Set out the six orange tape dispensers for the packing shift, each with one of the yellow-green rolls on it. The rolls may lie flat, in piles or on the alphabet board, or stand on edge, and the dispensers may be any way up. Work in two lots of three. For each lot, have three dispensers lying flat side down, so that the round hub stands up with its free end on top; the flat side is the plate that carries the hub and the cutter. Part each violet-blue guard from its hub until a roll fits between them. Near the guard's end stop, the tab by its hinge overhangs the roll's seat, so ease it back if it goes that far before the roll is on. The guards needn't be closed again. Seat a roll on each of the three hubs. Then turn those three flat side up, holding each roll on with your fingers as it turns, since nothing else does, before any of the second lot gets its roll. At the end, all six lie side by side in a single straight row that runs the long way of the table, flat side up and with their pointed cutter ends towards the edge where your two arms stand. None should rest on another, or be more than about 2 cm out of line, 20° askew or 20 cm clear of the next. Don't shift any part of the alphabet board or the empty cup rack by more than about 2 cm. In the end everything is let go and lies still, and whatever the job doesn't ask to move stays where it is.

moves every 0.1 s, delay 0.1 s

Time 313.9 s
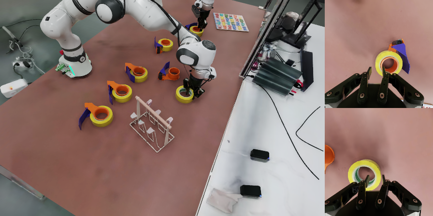C553 R558710431497600500572502430047e455600467 L592700606499600508475491597041e538564681

R506502498 L467469479500496500500
R505500498 L448483465500494500500
R504499498 L435495455500491499500
R504500498501501497460 L427501447500489499508
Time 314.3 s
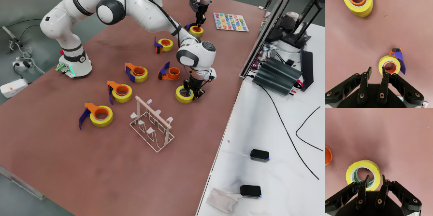C553 R559711431498600500572502430047e455601467 L583690599499600506474494596041e532560682

R503500498501501498460 L424502443500488499508
R503500498500501498460 L427502441499487499512
R502501498500500498472 L431502439498487499505
R502501498500500498478 L434503436498487499508
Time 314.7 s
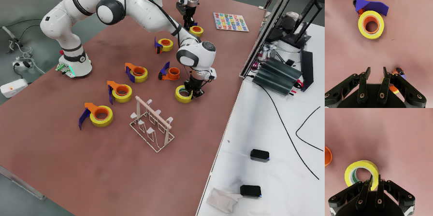C553 R559711431498600500571502430022e455601467 L558688583499600504465496594051e526560677

R502501498500500498478 L435505434498487499500
R502493498500500498478 L440507437499488499508
R502486498 L446509441500489499505
R501468501 L463516454501491499500
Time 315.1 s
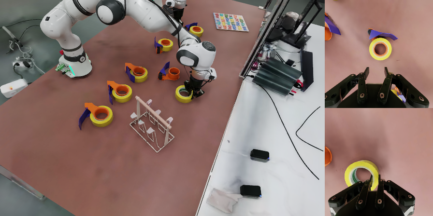C553 R559711431498600500571501430022e455601467 L535687566498600500456499590059e521562670

R500451503501499499490 L479523465501492498500
R495443518501493502490 L496528478502494498500
R489442533501488505490 L506530486502496497500
R483448556502479509490 L511524489501497496500
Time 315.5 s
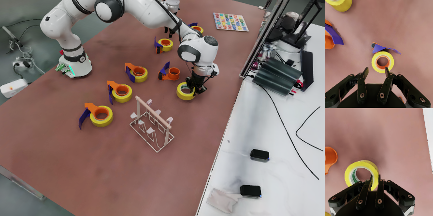C553 R561702432499600501574501432022e454597468 L525690558496600500452498588062e519567664

R479455572501473512490 L510517489501497496500
R476460581501469513490 L509511489500497496500
R475462583502467513490 L508508489500497496500
R476465576502468513490 L508508490500497496500
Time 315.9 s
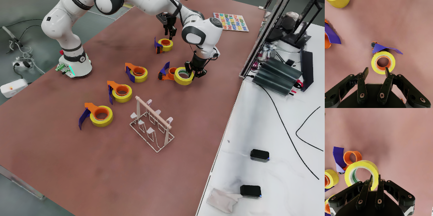C553 R557691455488599505588513455022e452592474 L525693558496600501452498588062e520569662

R477466569503469512490 L508508491500497496500
R482483549502475509490 L508509491500497496500
R487499534501481507490 L507509491500497496500
R492520513499488504490 L508509491500497496500
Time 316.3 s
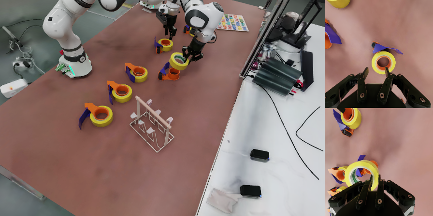C553 R551684480475597506595525484022e452591481 L525693558496600500452498588062e520569662

R495536499497493503490 L507509491501497496500
R498536492497496501490 L507509491501497496500
R500530491496498500490 L507509491501497496500
R501515491497498499490 L507509491501497496500
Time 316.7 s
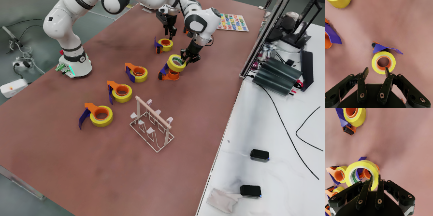C553 R549694483472596506595529491022e454594482 L526693558496600500452498587062e520569662

R501502492497499499490 L507509492501497496500
R501494493497499499490 L506508493501498497500
R501491493497499499490 L504507495
R501491494497499499490 L504504497
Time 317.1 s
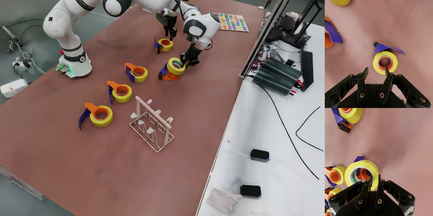C553 R549698483471596505595529491022e455596482 L526695556498600500450499587062e521570661

R500492494497499499490 L504502498
R500492494497499499490 L503501499
R500492494497499499490 L503501499
R500492494497499499490 L502502500
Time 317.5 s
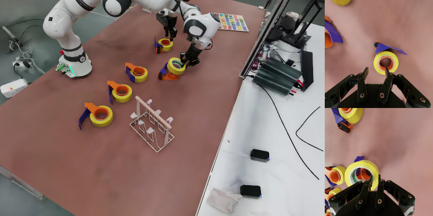C553 R550698483472596505595529491022e455596482 L527695555498600500450499587062e521571660

R500492494497499499490 L502502500
R499492495 L502502500
R499493497 L502502500
R498494499 L502502500
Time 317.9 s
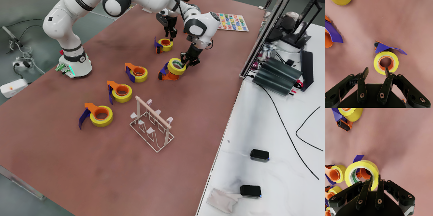C553 R550697482472596503596528492022e455596482 L527695555498600500450499587062e521571660

R497496499 L502502500
R496498500 L501502500
R496498500
R496498500
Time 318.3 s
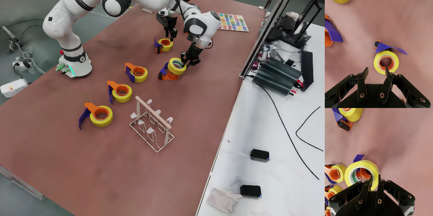C553 R551697481473596503596528492022e455596481 L527695555499600501450499586062e521571660

R496498500
R496498500
R496498500
R496498500
R496498500
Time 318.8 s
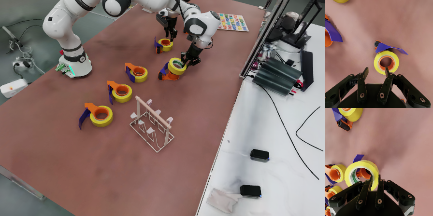C553 R551696481473596503596527492022e455596481 L527695555499600501450499586062e521572660

R496499500
R496500500
R497500500
R498501500
